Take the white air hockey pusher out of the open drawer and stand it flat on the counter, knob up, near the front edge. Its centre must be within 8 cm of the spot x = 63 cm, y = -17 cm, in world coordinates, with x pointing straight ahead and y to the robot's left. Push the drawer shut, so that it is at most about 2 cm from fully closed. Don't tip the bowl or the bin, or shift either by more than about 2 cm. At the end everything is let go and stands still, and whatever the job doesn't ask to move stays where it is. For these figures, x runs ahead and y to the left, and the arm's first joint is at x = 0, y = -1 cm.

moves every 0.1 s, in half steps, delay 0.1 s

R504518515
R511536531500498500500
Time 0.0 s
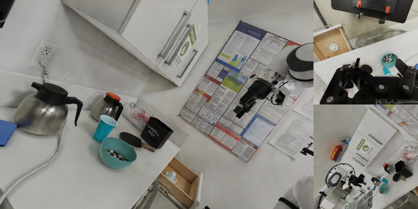C508 R588487411489599501433493426088e663436313

R516556548502496502500
R520568564504494501500
R525574569504494501500
R527574571506494499500
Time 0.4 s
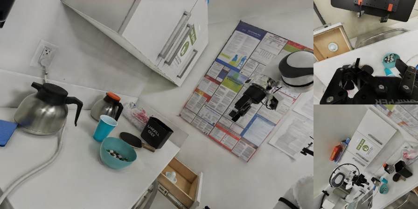C508 R589494417488599500433492426088e662435316

R529572570506492499500
R529572570506492499500
R529572570506490501500
R530572572506490501500
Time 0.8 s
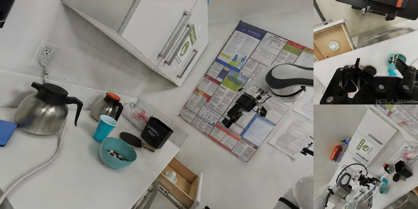C508 R592505425487599501435492424088e660432321

R532572572508490499500
R532572572508490499500
R531572570508490499500
R531572570508490499500
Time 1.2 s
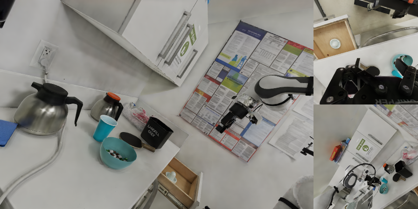C508 R595515435485599502438492422088e657430327

R531572570508490499500
R529572570506490499500
R527572571506490501500
R523572569506488501500
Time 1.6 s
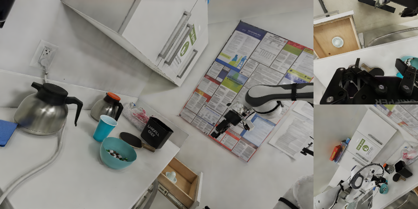C508 R599526444485599504440494420088e653427335

R519570570507488503500
R515570569505488503500
R515568571505490503500
R516568574505490503500
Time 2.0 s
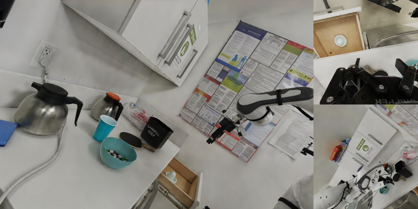C508 R602537452484599505444495417088e647425344

R516566578507490503500
R517568580507490503500
R519568582506490501500
R519570582506490501500
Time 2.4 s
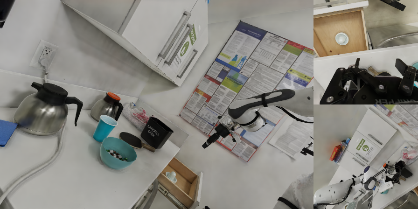C508 R605547460481598506447495415088e639425356

R521570584506490499500
R521570584508490499500
R523572583508490499500
R523572583508490499500
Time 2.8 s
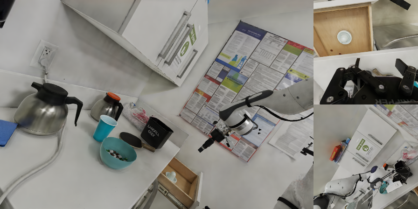C508 R607558469479597507450495413088e628428368

R527572585506490499500
R527572585506490499500
R526574585506490499500
R523574581506490501500
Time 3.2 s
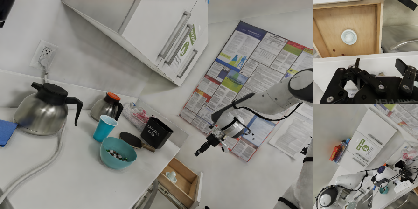C508 R610568478478597508454497411088e618434380

R519574580506490501500
R519574580504492501500
R516574578505492503500
R514576577505492503500
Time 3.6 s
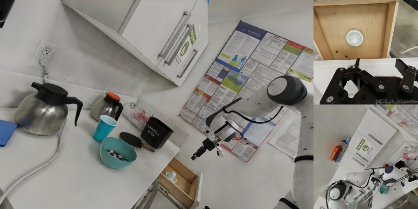C508 R614579487479597509456499410088e613442391

R513580573505492503500
R511580571505494503500
R509582567505494503500
R509584567503496504500
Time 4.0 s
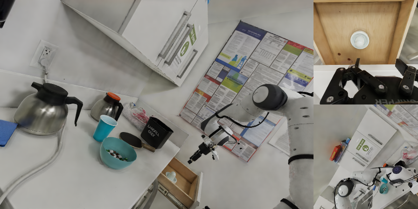C508 R616590495478597509459499409088e612452401

R506586564503496504500
R506588562505498503500
R503590556505498505500
R502590552505498503500
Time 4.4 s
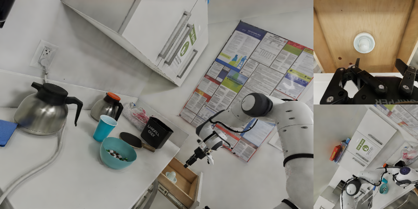C508 R617603501478597508459498409088e612462410

R503566544507498503500
R500560540507498503500
R498552537507498503500
R497548535507498503500
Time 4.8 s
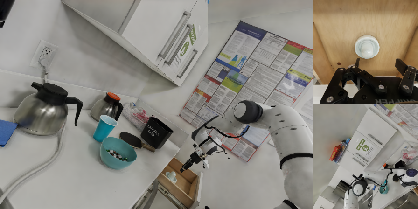C508 R618614504478597508460498409088e612472415

R499536533507500503500
R498532529507500503500
R500528524507500503500
R497524523507498503500
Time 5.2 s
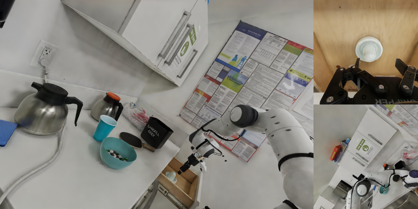C508 R617620505477597508459498409088e613477418

R499522522507498503500
R499520522507498503500
R499520520507500503500
R499520520507500503500
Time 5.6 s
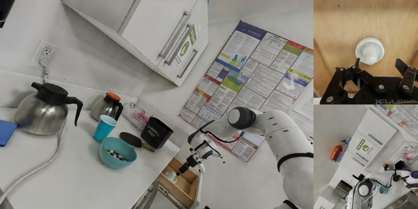C508 R617624506477597508460498408088e613480419

R499516518507500503500
R499510518506498501500
R501504518506498501500
R501500518507498503500
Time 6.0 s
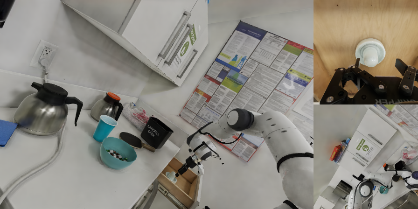C508 R617626506477597508460498409088e613482420

R501498516507498503500
R501498516507500503500
R502498512
R501500508
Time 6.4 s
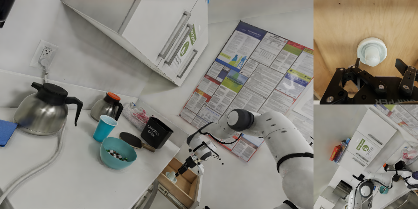C508 R617626508477597510460499408088e613483420

hold
hold
hold
hold
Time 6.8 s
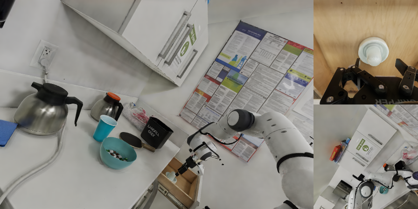C508 R617626509476596511460500408088e614483420

R494514503
R493526505
R491534507
R493536509
R493532509
R496526511
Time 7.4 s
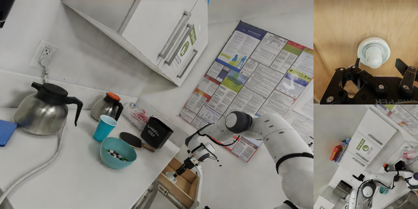C508 R615631509476597511461500408088e614486421

R496522511
R496518511
R495518509
R497514509
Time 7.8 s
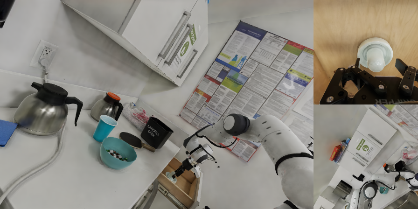C508 R615634510476596511461500408088e614490422

R499510506
R499506504
R499502504498504500460
R498500502498504500460
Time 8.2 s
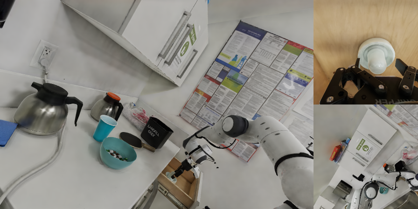C508 R614636511476596511461501408086e614492422

R500500500498504500460
R500500498498502498460
R500500498498502498460
R500500498498500498460
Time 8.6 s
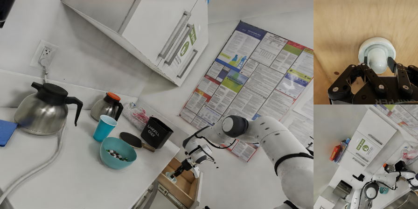C508 R614635511476596511460501408050e614492422

R500500498498498498460
R501500496498498498460
R501500496498498498460
hold
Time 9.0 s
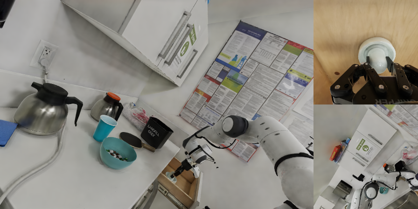C508 R614635511476596511459500409044e614492422

hold
hold
hold
hold
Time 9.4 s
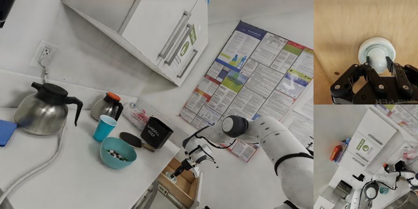C508 R614635511476597511460500408044e614492422

hold
hold
hold
R503478495
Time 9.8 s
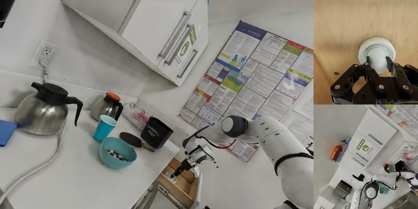C508 R614635511476597510460500408044e614492422

R507456495
R511432494
R511410490
R508394485
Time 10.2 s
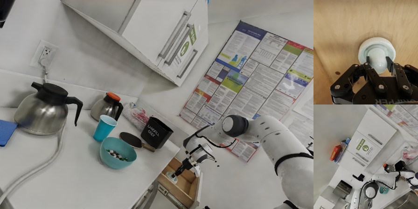C508 R616633511477597510461500408044e614490422

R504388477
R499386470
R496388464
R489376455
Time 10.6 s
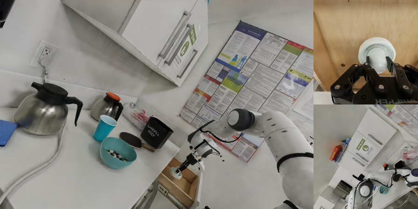C508 R617620512477597510460501408042e614480419

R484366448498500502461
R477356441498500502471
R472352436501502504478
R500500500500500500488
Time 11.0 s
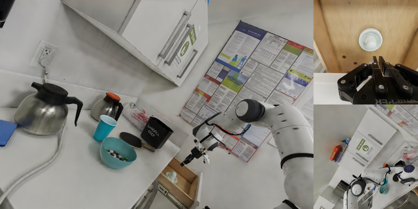C508 R616604509478597510461500408007e613468414

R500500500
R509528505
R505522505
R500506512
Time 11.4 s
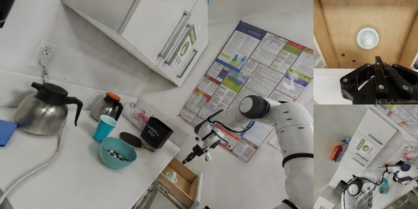C508 R615601506479597509461500408000e612464411

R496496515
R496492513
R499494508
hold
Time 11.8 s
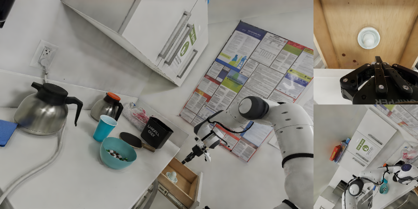C508 R615602508478597509461500408000e613465412

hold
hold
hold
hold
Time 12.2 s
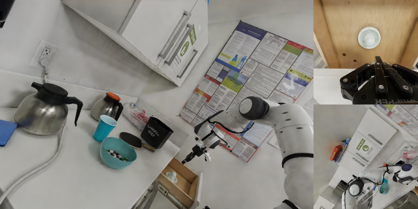C508 R615602508478597510460500408000e613465412

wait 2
R500500498500500500540
R499500496500500500540
R499500496500500500540
R499500496500500500540
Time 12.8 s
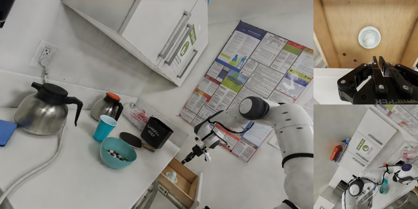C508 R615602509478597510461500408017e613465412

R501500496500500500540
R501500496500500500540
R499498496500500500540
R500498498500500500538
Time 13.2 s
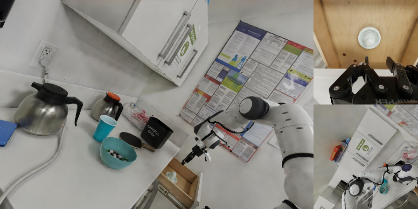C508 R615602508478597510460500408054e613465412

R498496498500500500529
R498496498500500500519
R498496498500500500510
R500498498
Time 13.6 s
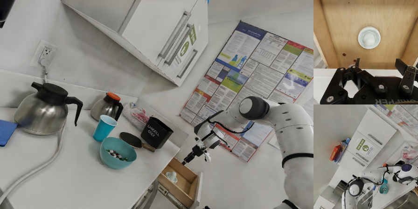C508 R615602508478597510460500408087e613465412

hold
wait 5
R507522507
R514542514
R517568520502500502500
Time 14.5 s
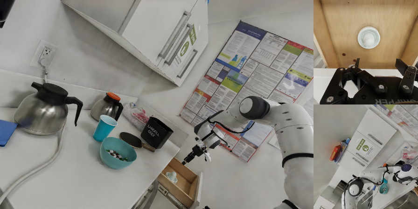C508 R615602508478597510460500408088e613465412

R518590527
R513600534
R508604537503500506500
R500602538505500507500
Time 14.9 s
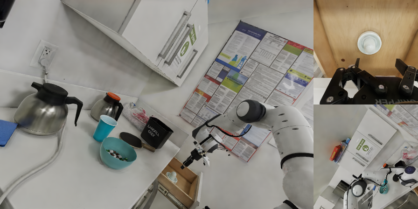C508 R618611508479597509460500408088e615471416

R496598539505498507500
R495574535505498507500
R495568535505498505500
R493562533505500505500
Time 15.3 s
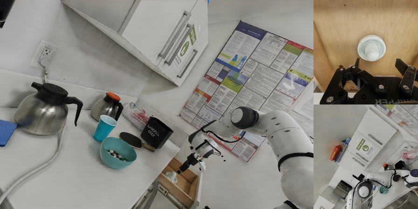C508 R618622509478597509460499408088e616480420

R492560530505500505500
R492550526505500505500
R494548523505500505500
R496544523505500505500
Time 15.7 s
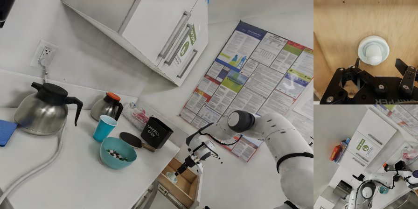C508 R617628510478597509460500408088e616485421

R496542523505500505500
R497540523505500505500
R497540521503500506500
R497540521503500506500
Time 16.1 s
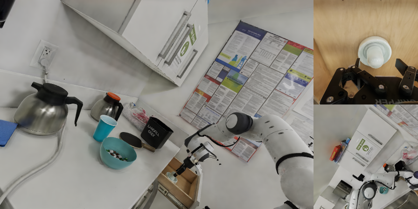C508 R616631511479597510460500408088e616488422

R495540519503500506500
R497534517503500506500
R497528517503500506500
R499524516503500506500
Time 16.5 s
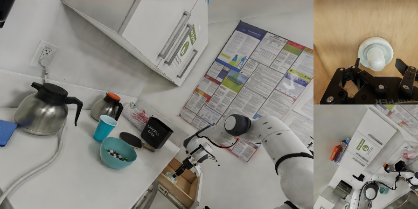C508 R616633511479597509461500408088e616490422

R499520516503502506500
R499520516503502506460
R498520514503502506460
R498518512503500506460
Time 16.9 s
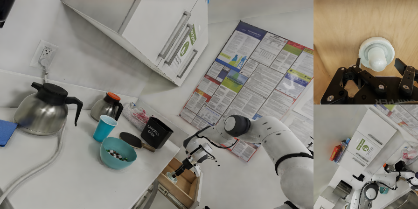C508 R616634512478597510460500408080e616491423

R499514508503498504460
R499508504502498502460
R498502502500498502460
R496496501500500500460
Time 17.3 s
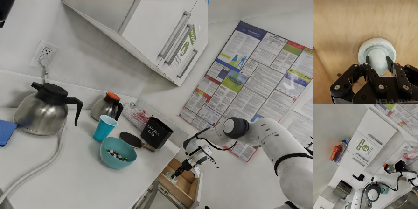C508 R616636513476596511460501408044e617494423

R498496498500500500460
R497496496500500500460
R499496496
R499496496
R499498496
R499498496
R499496496
R499498496
R499498496
R499498496
R499498496
R499498496
R499498496
R499498496
R502498498
R502498498
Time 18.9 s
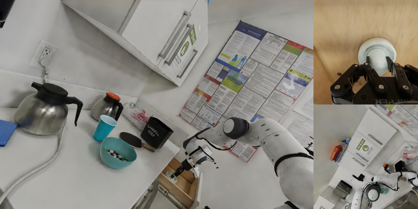C508 R616636514476596511460501408044e617494423

hold
hold
hold
R504474499
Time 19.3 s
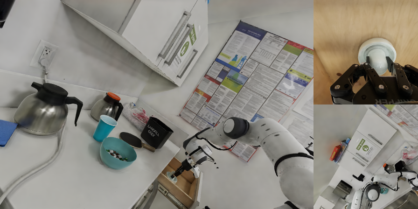C508 R616636513476596511460501408044e618493423

R506452499
R508430499
R510416496
R511410490
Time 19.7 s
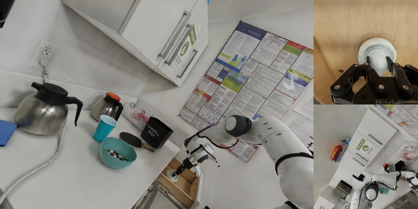C508 R616631514476596512459502409044e618489423

R512408484
R509410478494498499490
R508410474494496499490
R503398465494496499490
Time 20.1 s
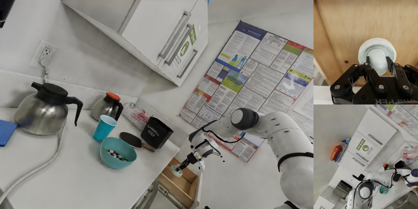C508 R617618514475596514459503409044e617479419

R497386458494498499490
R490374447492498499490
R482368438491500497490
R478376437491500497490
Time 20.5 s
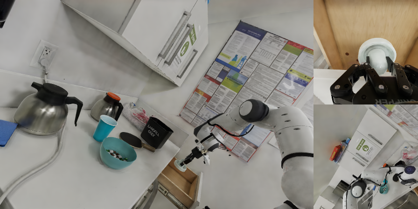C508 R616603511475596515461504408044e617466414

R478386437491502497490
R486424452492502499490
R499456466491504497490
R509482480491504497490
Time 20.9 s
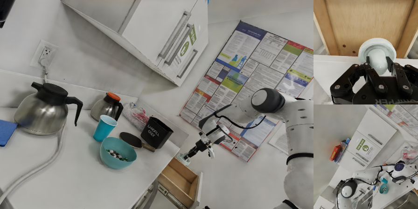C508 R611588504474596514462503408044e616454405

R513496490491504497490
R512500498493504497490
R510498502493504497490
R507496505495504497490
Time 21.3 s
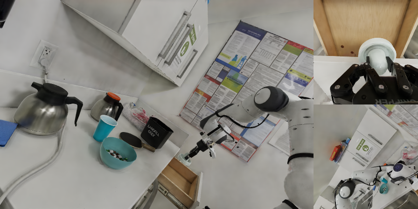C508 R612587502475596512461502408044e616452403

R503494508
R498494510
R497496509
R499500506
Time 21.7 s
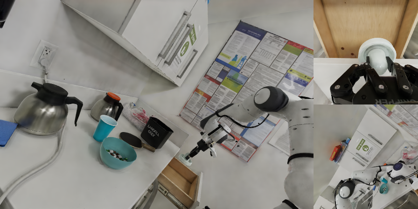C508 R613586502476596511460501408044e616452403

R501502504
R500504502
R500504502
R500504502
R500504502
R500504502
R500504502
R500504502
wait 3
